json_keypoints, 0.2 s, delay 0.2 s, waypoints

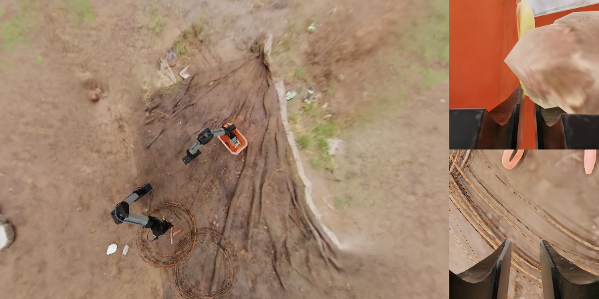R 446 -236 133, 62 -8 -78, -72 -46 -52, 25. L 130 819 91, 64 29 -71, 7 -95 -32, 8. Camera 384 466 1497, -16 12 -98, 61 79 0
{"right": {"points": [371.7, -226.8, 226.3, 462.5, -225.9, 144.6, 430.0, -246.7, 120.8]}, "left": {"points": [52.7, 784.2, 175.6, 131.0, 805.5, 86.2, 129.0, 831.9, 95.0]}}

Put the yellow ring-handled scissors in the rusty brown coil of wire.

{"right": {"points": [371.8, -226.8, 226.6, 462.9, -225.7, 145.1, 429.7, -246.9, 120.8]}, "left": {"points": [55.5, 783.7, 238.3, 135.9, 809.4, 152.4, 134.5, 828.2, 159.1]}}
